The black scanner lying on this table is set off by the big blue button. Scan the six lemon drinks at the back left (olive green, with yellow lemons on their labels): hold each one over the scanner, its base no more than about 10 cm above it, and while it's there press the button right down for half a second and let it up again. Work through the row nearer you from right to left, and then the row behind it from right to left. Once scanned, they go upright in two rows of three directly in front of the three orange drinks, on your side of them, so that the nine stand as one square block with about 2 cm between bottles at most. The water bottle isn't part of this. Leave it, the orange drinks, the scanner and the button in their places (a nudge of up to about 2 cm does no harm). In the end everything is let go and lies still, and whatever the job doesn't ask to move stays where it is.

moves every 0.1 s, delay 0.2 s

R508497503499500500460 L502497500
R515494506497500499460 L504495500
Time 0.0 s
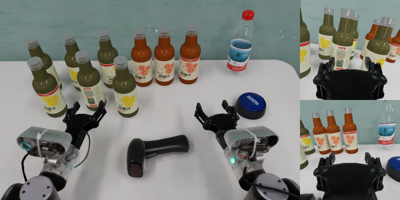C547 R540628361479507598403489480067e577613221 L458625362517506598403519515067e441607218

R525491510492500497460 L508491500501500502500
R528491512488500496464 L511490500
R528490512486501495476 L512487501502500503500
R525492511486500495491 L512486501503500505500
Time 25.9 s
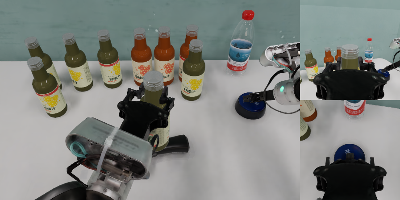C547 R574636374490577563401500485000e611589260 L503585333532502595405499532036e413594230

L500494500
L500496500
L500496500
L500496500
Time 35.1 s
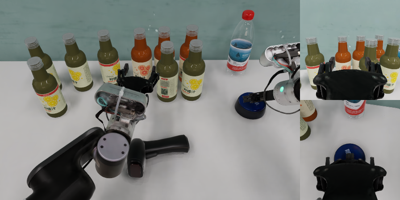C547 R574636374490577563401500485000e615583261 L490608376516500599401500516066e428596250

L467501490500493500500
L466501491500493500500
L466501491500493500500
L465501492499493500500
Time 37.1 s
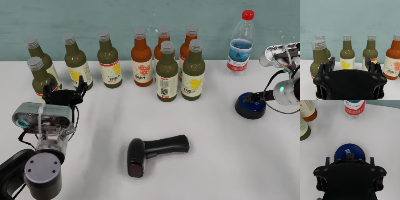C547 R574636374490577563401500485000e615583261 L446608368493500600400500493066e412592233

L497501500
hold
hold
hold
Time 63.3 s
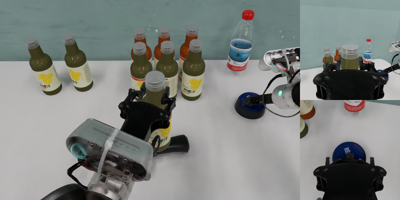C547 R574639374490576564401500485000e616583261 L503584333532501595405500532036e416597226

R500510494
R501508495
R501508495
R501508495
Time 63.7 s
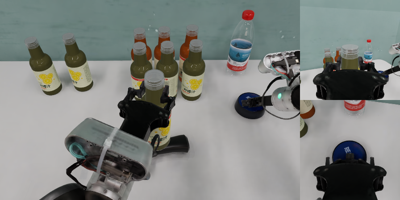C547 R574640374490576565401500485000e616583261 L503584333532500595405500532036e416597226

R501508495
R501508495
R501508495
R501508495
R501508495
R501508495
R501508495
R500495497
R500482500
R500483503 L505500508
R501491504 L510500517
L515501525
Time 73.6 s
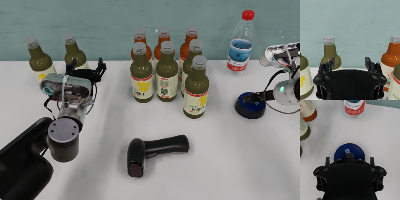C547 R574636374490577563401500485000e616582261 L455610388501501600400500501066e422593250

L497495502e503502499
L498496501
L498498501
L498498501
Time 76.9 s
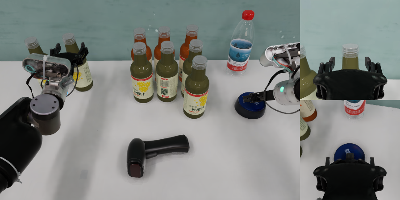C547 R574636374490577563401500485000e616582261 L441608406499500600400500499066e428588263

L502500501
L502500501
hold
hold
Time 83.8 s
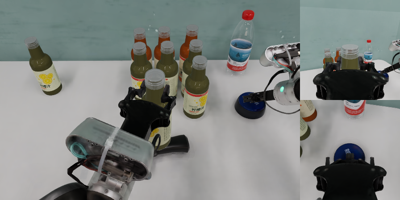C547 R574636374490577564401500485000e616582261 L503583333532500595405500532036e415596228

R498509499
R499507498
R499507497
R500509495
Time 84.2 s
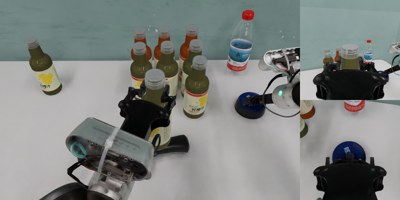C547 R574639374491576564401500485000e616583261 L503583333532500595405500532036e415596228

R500511494
R500509494
R499508495
R499508495
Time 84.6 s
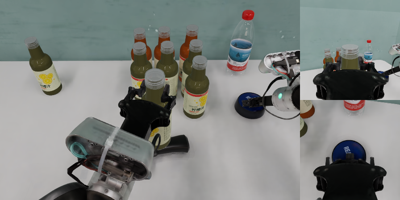C547 R574640374490576565401500485000e616583261 L503583333532500595405500532036e415596228

R500508495
R500507495
R499507495
R499508495
R499508495
R500507496
R500507496
R500508495
R499495498
R499482501
R499483503 L502500510
R499490504 L503500520
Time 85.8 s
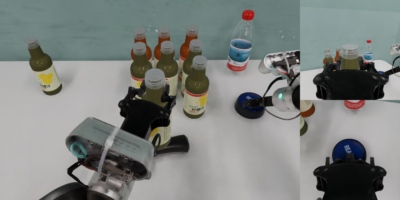C547 R574638373490577563401500485000e616583261 L503583333532500595405500532036e416596229

L504502529
L505503534
L505505536
L504506536
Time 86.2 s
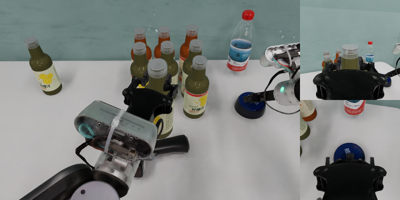C547 R574636374491577563401500485000e616582261 L505583343532500595405500532036e419597235

L504509535
L505511535500499500490
L505518533
L506522530499499501490
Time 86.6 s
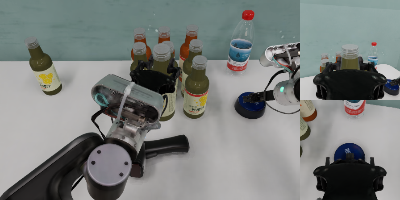C547 R574636374490577563401500485000e616582261 L507585357532499595405500532036e425598243

L507527525
L508528522
L505521513e514503504
L504520509499499501490e512504501
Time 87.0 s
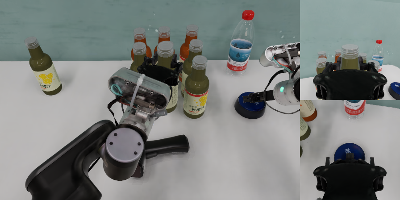C547 R574636374490577563401500485000e616582261 L510594368531499595405500531036e432599249

L503520508
L503522508
L502517506
L503514504
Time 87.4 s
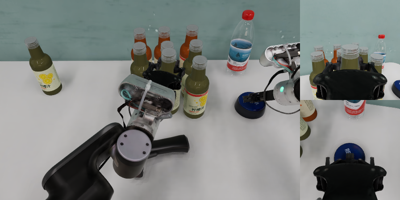C547 R574636374490577563401500485000e616582261 L511601371530500596404500530036e436599250

L502513503
L502511502
L502507501
L502506500
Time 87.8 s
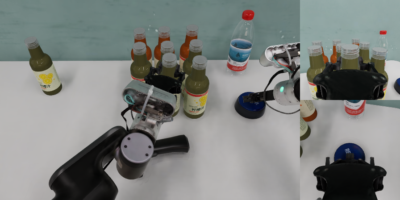C547 R574636374490577563401500485000e616582261 L512605373530500596404500530036e438600251

L501507500
L501510500
L501510500
L502507499
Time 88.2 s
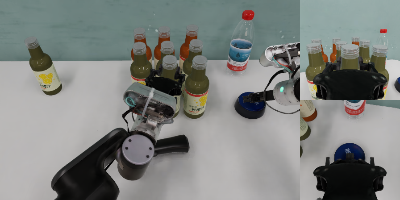C547 R574636374490577563401500485000e616582261 L512607373530500596404500530036e438600251

L501504499
L501503499
L501503499
L501503499
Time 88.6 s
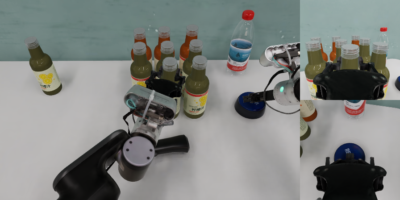C547 R574636374490577563401500485000e616582261 L512608373530500595405500530036e439600251

L501503499
L501503499
L500502499
L500501500
hold
L500501500500500500532
L500501500500500500532
L500502500500500500528
L499504500499499500510
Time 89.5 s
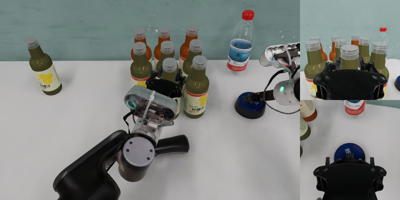C547 R574636374490577563401500485000e616582261 L513607373530499595405500530057e439600251

L498505500
L498506500
L497507500
L498507500
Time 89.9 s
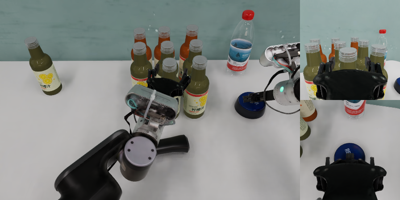C547 R574636374490577563401500485000e616582261 L513607373530498595405500530066e438600250

L493507491
L488507482
L478507479
L471506481498498501500
L465506488498496501500
L464506493499496501500
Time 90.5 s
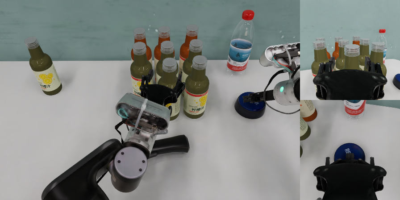C547 R574636374490577563401500485000e616582261 L506607366529499596404500529066e432600245

L462506500499495500500
L461506503498494500500
L462505505498494501500
L462505506499494501500
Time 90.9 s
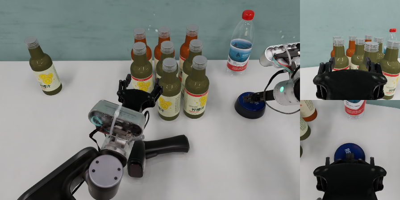C547 R574636374490577563401500485000e616582261 L492607365523499597403500523066e425599240

L462506507499493500500
L461507508498493500500
L461507510498493501500
L461506511499493501500e498500495
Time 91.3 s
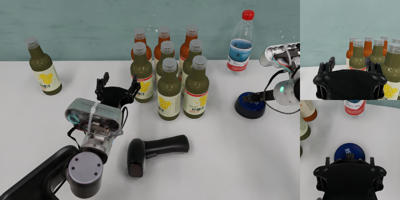C547 R574636374490577563401500485000e616582261 L478607368514499599401501514066e422598238

L462506511499493501500e500501496
L462507510498492500500
L463507511498493500500
L462507512498493501500
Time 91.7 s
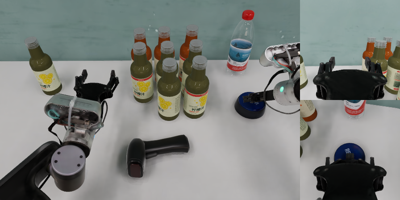C547 R574636374490577563401500485000e616582261 L464607372505498600400501505066e421597237

L461505513499493501500
L462504513499494500500
L462505514498495500500
L464505514498495501500
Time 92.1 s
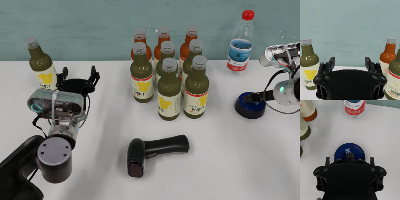C547 R574636374490577563401500485000e616582261 L450607377496498600400501496066e420596239

L476504508499497501500
L480505507499498500500
L479506508499498500500
L477505508499497501500
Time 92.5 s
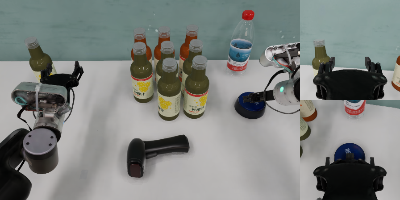C547 R574636374490577563401500485000e616582261 L440607382493499600400501493066e419595241

L481505507
L484505506
L486505504
L488505503
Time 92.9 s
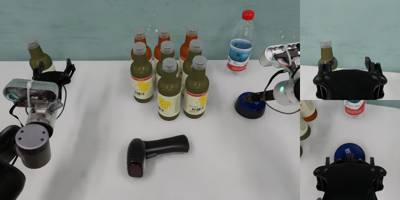C547 R574636374490577563401500485000e616582261 L434607385491498600400500491066e418594243

L492505502
L492504502
L491504503
L489504503
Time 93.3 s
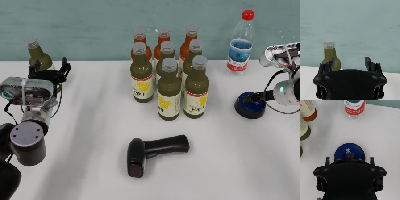C547 R574636374490577563401500485000e616582261 L432607386491498600400500491066e418594244

L490505503
L493505501
L495505500
L496505499
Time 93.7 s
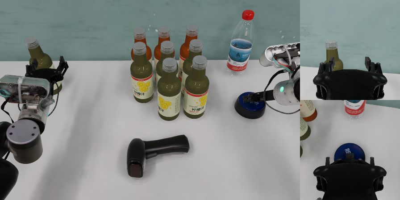C547 R574636374490577563401500485000e616582261 L429607387491498600400500491066e418593244

L496505499
L496505499
L497505499
L497505499
L497505499
L497505499
L498504499
L498504499
L498504499
L498504499
L498504500
L498504500
L498503500
L499503500
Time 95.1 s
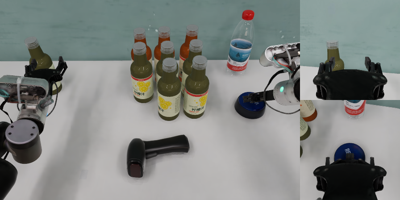C547 R574636374490577563401500485000e616582261 L429607387490499600400500490066e417593244

L499503499
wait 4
L493501505
L486500509
L478499515
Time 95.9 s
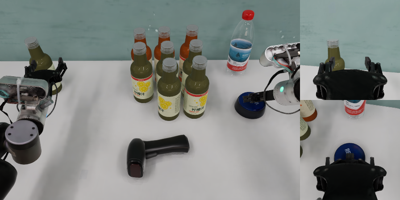C547 R574636374490577563401500485000e616582261 L428609387491500600400500491066e417593245

L476499518
L483499513
L488499512
L490500514
